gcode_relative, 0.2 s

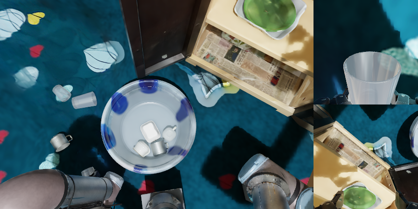R 376 -274 622, 47 3 -88, -2 100 3, 87. L 177 550 31, 38 -5 -92, -33 92 -19, 64. Camera 209 219 1101, 24 -4 -97, -14 -99 0

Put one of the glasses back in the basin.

T1 G91 G1 X0.0 Y0.0 Z0.0 A0.0 B0.0 C0.0 S87.6
T2 G91 G1 X7.6 Y-7.0 Z35.3 A0.1 B0.4 C-1.6 S24.4
